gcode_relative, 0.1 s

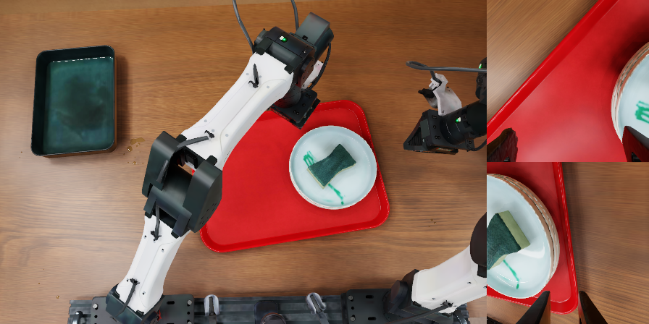R 303 -294 125, 2 39 -92, -1 -92 -39, 20. L 392 -45 119, 11 -9 -99, -61 -80 1, 70. Camera 41 43 888, 30 0 -95, -3 -100 -1

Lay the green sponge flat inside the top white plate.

T1 G91 G1 X0.0 Y0.0 Z0.0 A0.0 B0.0 C0.0 S21.1
T2 G91 G1 X1.7 Y2.3 Z0.5 A0.0 B0.0 C0.3 S70.7
